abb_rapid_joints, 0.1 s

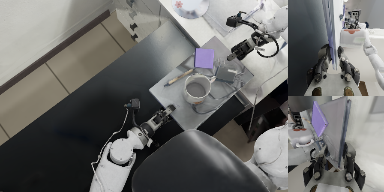R joints -17 -5 -9 -61 42 -40 69, 305 -507 38, 16 64 -75, 3 -77 -64, 49. L joints 56 -80 -19 -71 -25 -11 -27, 295 -198 25, 6 -98 -17, 3 -17 98, 16. Camera 174 28 1206, 18 -15 -97, -63 -78 0
T_ROB_R: MoveAbsJ [-17.0,-5.5,-9.0,-61.1,41.9,-40.1,69.3], vmax, fine, tool0;
T_ROB_R: g_MoveTo 49.4;
T_ROB_L: MoveAbsJ [55.7,-79.6,-19.1,-71.3,-24.9,-10.7,-26.8], vmax, fine, tool0;
T_ROB_L: g_MoveTo 15.6;

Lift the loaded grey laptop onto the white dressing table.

T_ROB_R: MoveAbsJ [-17.1,-5.2,-9.0,-63.1,39.3,-39.7,66.3], vmax, fine, tool0;
T_ROB_R: g_MoveTo 43.6;
T_ROB_L: MoveAbsJ [55.8,-80.4,-18.6,-71.0,-24.6,-10.5,-26.5], vmax, fine, tool0;
T_ROB_L: g_MoveTo 0.0;
